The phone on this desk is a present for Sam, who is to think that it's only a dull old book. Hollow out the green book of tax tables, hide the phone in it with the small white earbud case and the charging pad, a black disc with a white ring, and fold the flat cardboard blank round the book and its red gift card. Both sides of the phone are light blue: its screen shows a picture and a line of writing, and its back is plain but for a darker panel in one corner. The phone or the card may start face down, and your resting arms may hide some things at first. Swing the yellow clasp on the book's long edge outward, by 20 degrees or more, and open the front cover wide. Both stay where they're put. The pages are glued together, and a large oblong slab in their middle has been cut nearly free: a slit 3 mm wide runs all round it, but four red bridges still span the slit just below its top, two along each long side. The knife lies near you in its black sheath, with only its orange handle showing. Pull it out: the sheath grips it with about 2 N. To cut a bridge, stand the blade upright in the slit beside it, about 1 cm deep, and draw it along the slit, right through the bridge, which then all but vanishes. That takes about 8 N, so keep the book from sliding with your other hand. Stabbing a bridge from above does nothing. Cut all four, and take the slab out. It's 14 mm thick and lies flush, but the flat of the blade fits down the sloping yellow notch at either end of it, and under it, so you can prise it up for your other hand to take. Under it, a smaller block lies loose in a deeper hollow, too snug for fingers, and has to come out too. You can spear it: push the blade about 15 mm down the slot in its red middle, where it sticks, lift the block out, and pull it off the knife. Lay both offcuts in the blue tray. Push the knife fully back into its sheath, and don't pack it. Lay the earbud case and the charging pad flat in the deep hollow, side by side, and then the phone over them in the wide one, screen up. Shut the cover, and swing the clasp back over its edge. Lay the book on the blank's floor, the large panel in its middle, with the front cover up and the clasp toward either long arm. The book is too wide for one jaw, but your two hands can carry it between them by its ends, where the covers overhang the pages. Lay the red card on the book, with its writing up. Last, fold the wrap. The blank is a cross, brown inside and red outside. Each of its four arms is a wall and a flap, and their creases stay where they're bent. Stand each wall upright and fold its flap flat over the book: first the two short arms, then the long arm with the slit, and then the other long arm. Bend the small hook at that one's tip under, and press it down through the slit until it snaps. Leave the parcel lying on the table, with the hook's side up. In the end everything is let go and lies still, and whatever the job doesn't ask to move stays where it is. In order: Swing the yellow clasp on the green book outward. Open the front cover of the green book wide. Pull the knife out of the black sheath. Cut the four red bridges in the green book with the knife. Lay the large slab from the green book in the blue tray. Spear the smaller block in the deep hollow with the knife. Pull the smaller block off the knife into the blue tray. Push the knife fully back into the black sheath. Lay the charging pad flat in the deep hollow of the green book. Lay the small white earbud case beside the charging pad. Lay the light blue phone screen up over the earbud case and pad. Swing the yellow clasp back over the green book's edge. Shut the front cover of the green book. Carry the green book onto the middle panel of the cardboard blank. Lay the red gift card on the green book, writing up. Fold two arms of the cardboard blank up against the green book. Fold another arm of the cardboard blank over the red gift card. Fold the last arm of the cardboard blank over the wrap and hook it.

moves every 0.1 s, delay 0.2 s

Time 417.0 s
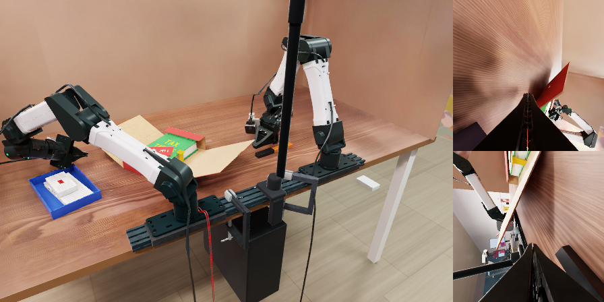C530 R527630482437534430517594530000 L379634476545553572525415547000

R496493510501505504500 L494487505506498501500
R496493510501505504500 L493487505506498502500
R496493510501505504500 L494487505506499501500
R496493510501505504500 L495487505505499501500
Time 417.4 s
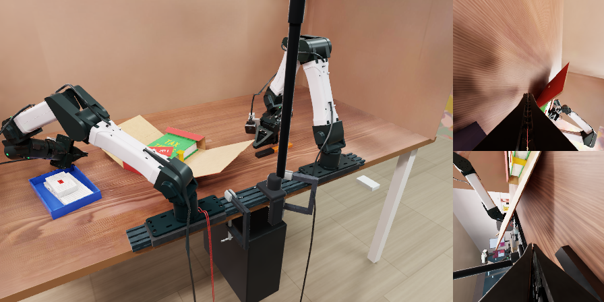C530 R527630482437534430517594530000 L380633476546553572525415547000

R496493510501505504500 L494487505506499502500
R496493510501505504500 L493488505506498502500
R496493510501505504500 L494488506506499502500
R496492510501505504500 L495487505505499501500
R496492510500505504500 L495487505505499501500
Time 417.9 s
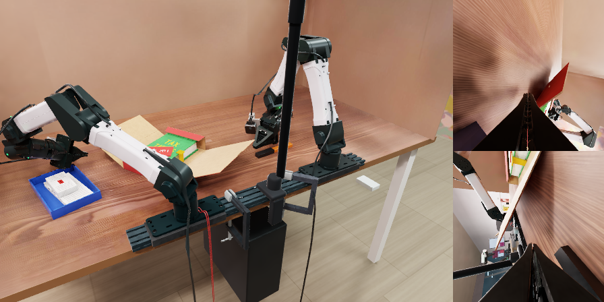C530 R527630482437534430517594530000 L379633476545553572525415547000

R496492510501504504500 L494487505506498501500
R496492510501504504500 L494487505506498501500
R496492510501505504500 L494488505506499501500
R496492510501505504500 L495487505505499501500
R496492510500505504500 L494487505506498501500
R496492510500505504500 L494487505506498502500
R496492510501505504500 L494488505506498501500
R496492510501505504500 L495487505505499500500
R496492510500505504500 L495487505505499500500
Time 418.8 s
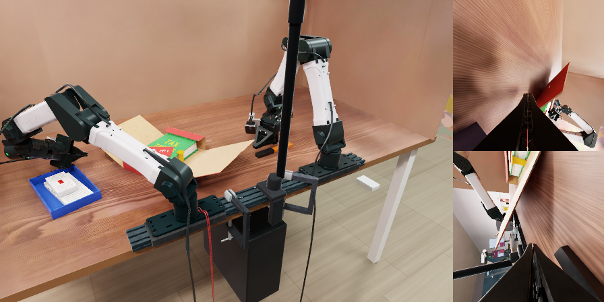C530 R527631482437534430517594530000 L379634476545553572525415547000

R496492510500505504500 L494487505506498501500
R496492510501505504500 L494488505506498502500
R496492510501505504500 L495488505506499501500
R496492510501505504500 L496487504505499500500
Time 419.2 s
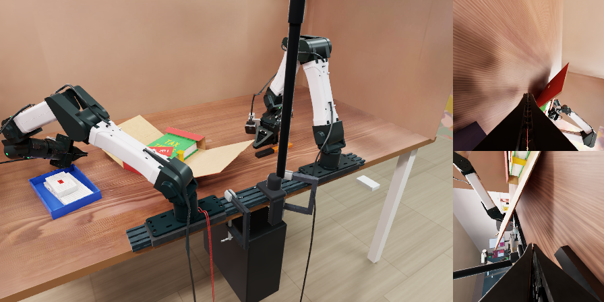C530 R527631482437534430517594530000 L379633477545553572525415547000

R496492510501505504500 L495487505505498501500
R496492510501505504500 L494487505506498502500
R496492510501505504500 L495487505506498501500
R496492510501505504500 L496487504505499500500
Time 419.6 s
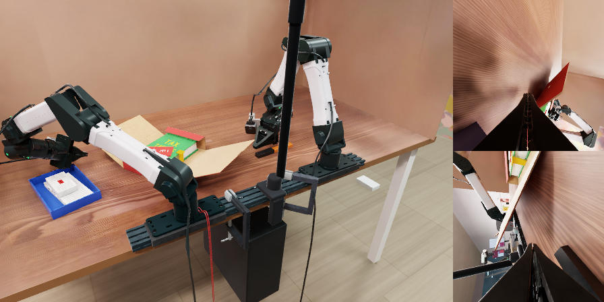C530 R527631482437534430517594530000 L379634477545553572525415547000

R496492509501504504500 L496486504505499500500
R496493507501503504500 L495486505506499501500
R496494505501502503500 L494487505506499502500
R496494505501501503500 L493487505506499502500
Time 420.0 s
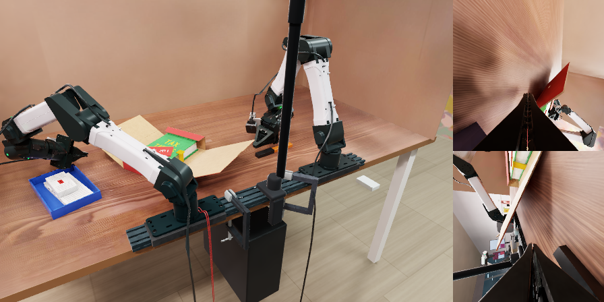C530 R527630483434533432517594529000 L380634476546553571524415547000

R497494505 L494487505506499502500
R497495504 L501487518506499502500
R496495505502501503500 L509487531506500502500
R496495505502501503500 L512486530505500500500
